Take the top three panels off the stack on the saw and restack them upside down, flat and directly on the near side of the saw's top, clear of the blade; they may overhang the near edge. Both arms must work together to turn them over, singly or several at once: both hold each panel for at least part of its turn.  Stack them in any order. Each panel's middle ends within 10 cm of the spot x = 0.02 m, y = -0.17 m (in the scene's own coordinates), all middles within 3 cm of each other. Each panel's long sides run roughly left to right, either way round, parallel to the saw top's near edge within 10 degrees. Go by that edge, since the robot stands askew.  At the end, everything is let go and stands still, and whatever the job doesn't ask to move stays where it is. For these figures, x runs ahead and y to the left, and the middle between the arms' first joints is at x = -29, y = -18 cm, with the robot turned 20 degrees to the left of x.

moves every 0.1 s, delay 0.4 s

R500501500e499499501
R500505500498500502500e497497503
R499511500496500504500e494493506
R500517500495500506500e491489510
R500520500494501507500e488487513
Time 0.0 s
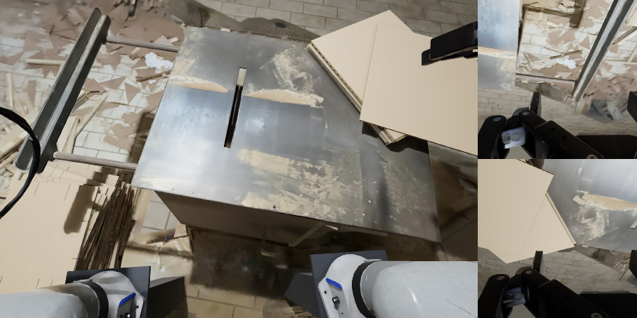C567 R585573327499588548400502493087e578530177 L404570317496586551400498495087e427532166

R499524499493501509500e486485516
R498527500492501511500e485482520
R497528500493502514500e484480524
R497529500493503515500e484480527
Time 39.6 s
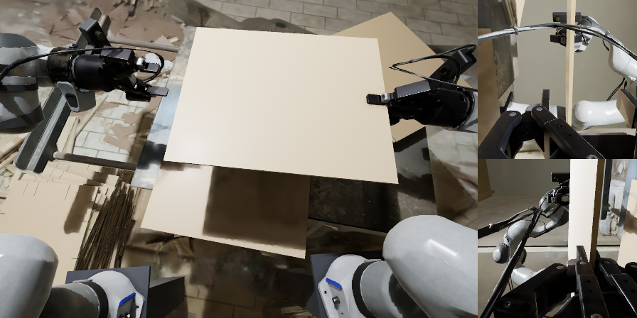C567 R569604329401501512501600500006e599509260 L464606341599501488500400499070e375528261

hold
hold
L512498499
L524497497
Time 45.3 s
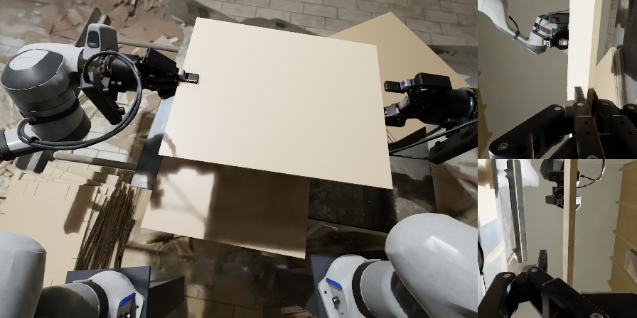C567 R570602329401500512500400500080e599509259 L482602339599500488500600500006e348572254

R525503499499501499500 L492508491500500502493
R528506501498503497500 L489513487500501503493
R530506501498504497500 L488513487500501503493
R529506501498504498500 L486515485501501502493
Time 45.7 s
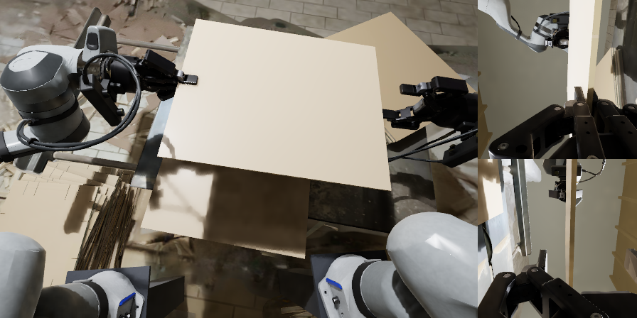C567 R581604329401501515499400501080e603510259 L481603338599500488500600500006e348572252

R528508503497503498500 L485521482501501503493
R529508504497504497500 L485523481500501504493
R529508502498504498500 L483521482500501503493
R527509503497505497500 L485523483501501503493
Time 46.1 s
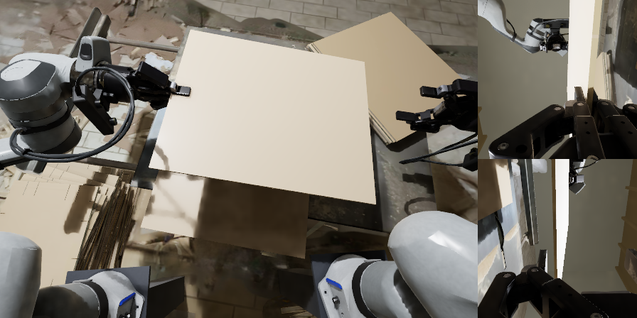C567 R592606329402505520495400504080e607512259 L476608334599503487497600500006e347569247

R528509504497505497500 L486525482501502503493
R528509504497505496500 L486526484
R529510505497506496500 L486526484500501502493
R527510506497505496500 L487528485500501503493
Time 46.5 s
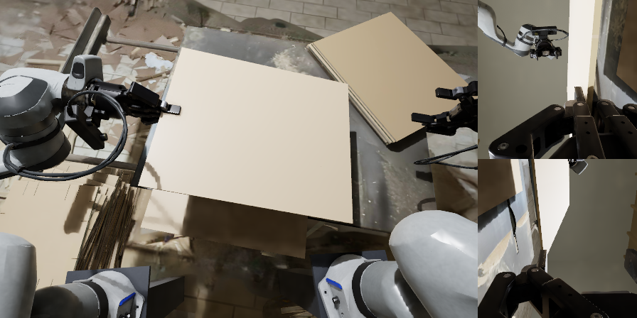C567 R604609331404511527491401508080e611513259 L469618326599508486492600501006e346568241

R527511505497506497500 L488527485500502503493
R528512507497507497500 L489529486500502503493
R527511507497507497500 L489529487
R528512508497507496500 L492524491
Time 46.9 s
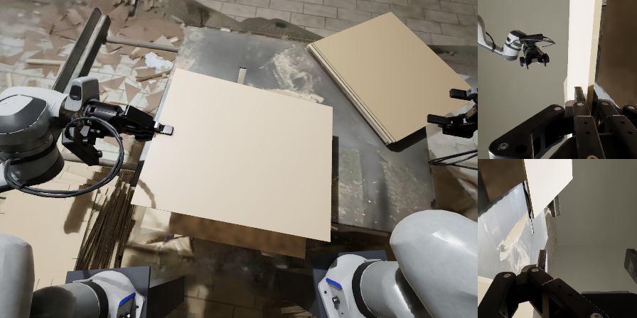C567 R617613333408518535486402514080e614515259 L463630319598512485488599502006e345567237

R530514510496507495500 L494519493500501501493
R525512508497506496500 L496515495
R525513508497506497500 L499515497
R528516510496508496500 L500516499
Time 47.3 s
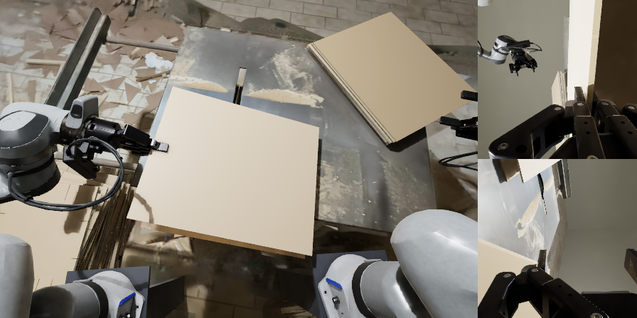C567 R627618336413524543482403519080e617516259 L459639315598514484486599502006e345567236

R525514509497507496500 L501515500
R522514509497507496500 L501513500
R525518512496508496500 L500511499
R523517511497506496500 L499511499
